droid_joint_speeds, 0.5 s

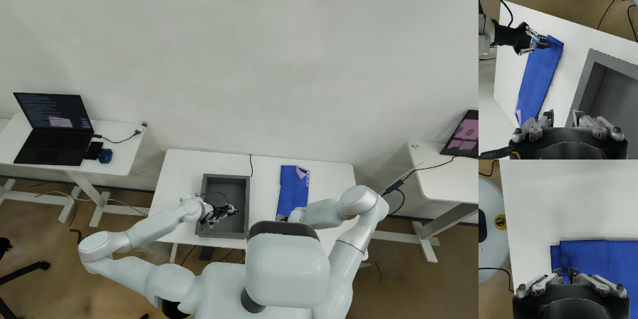R joints 42 63 -127 102 75 -20 -3, 387 -184 21, 8 12 -99, 99 -16 6, 11. L joints 10 -23 46 -118 30 -13 33, 422 71 200, 33 -63 -71, -25 67 -70, 31. Camera -105 45 1452, 56 2 -83, 8 -100 2

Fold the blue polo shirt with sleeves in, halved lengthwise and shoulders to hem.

[0.01, -0.01, -0.02, 0.12, -0.04, 0.00, 0.07, 1.00, 0.00, 0.00, 0.00, 0.00, 0.00, 0.00, 0.00, 0.66]
